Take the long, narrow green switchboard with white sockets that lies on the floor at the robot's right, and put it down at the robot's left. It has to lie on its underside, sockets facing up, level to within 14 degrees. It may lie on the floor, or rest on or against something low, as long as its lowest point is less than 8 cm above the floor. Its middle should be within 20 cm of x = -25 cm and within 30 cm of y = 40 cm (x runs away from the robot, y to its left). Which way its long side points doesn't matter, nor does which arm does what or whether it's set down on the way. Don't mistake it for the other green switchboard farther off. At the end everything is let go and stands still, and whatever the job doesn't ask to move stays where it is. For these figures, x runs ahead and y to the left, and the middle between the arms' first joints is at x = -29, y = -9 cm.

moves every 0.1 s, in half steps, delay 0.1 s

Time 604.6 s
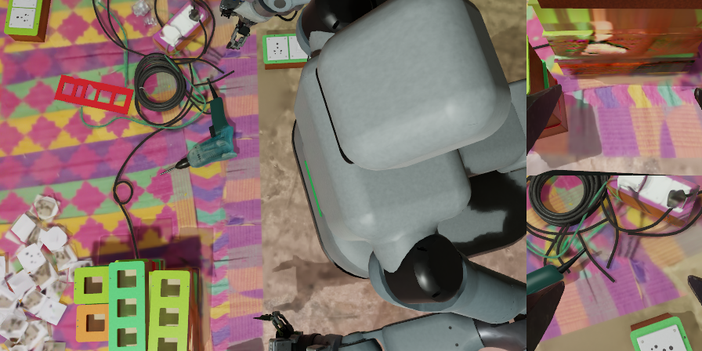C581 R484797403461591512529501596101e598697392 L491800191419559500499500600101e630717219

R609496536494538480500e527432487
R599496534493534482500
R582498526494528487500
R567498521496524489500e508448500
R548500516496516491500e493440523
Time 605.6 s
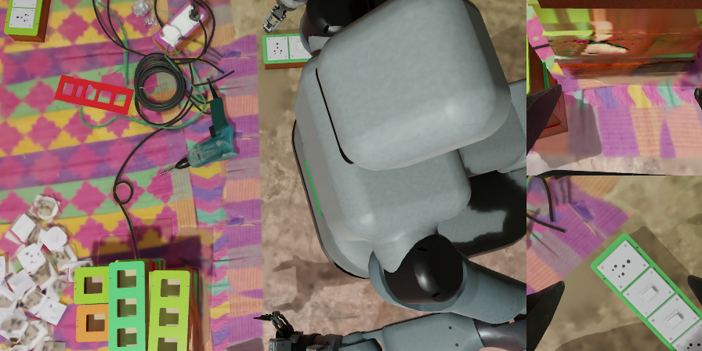C581 R511796412481597514560500580101e603677390 L491800191419559500499500600101e630717219

hold
hold
R508508500500494500500
R518514500502486502500
R540528504505478505500e486430520
R556540503505472507500e484424519
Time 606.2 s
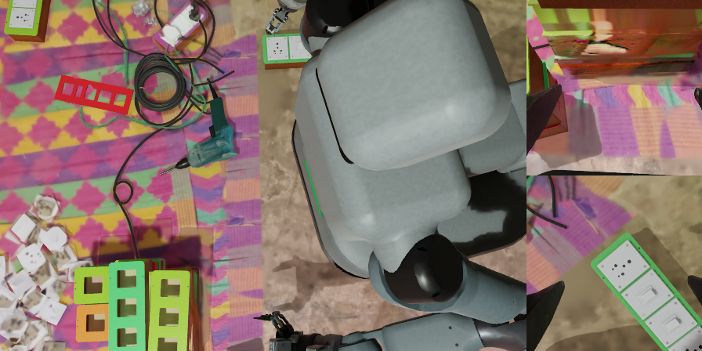C581 R512798411475596514551501586101e603673391 L491800191419559500499500600101e630717219

R579560501505460507500
R587570503506456511500
R595584505506454511500
R595590506504454513500e504536499
R582596508502462513500e504564499
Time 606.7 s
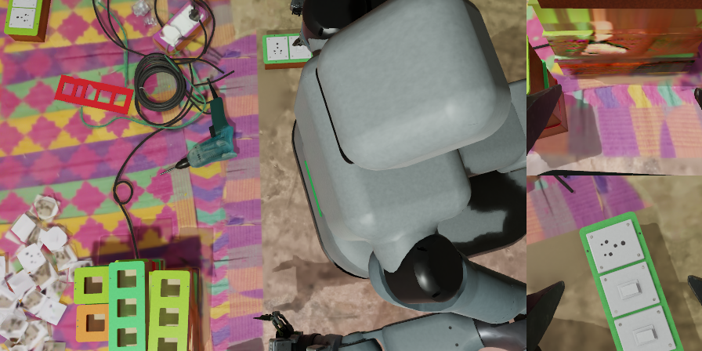C581 R528815410458591504511500599101e601668393 L491800191419559500499500600101e630717219

R575600513504470513500
R549588510502478511500
R537576509501488506500
R517552507501494504500
R513538505
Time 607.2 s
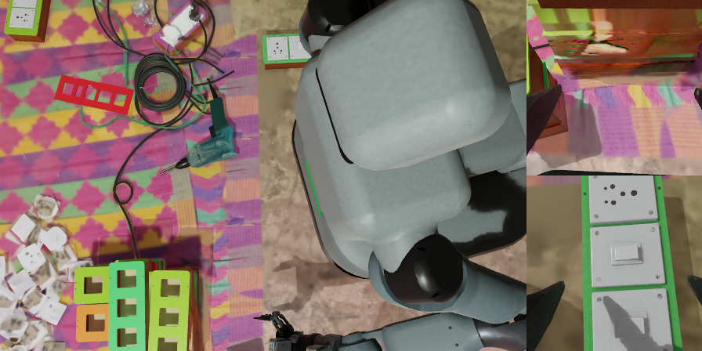C581 R538834411449586497494499600101e601683393 L491800191419559500499500600101e630717219

R507520504
R505508503
R504502503
hold
hold
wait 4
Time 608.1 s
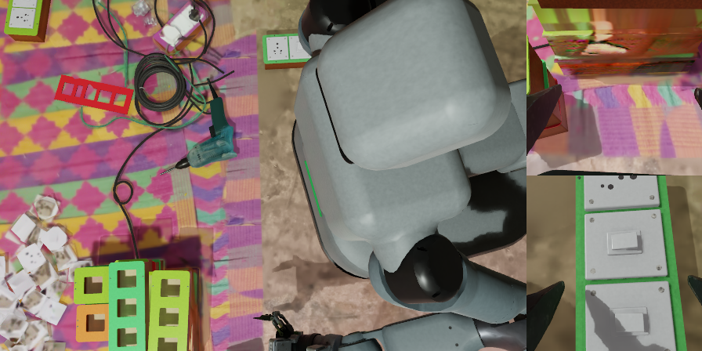C581 R539836411450586498494499600101e600687393 L491800191419559500499500600101e630717219

R500506500
R498510502
R496512501
R496514501
R498514502
R497514504
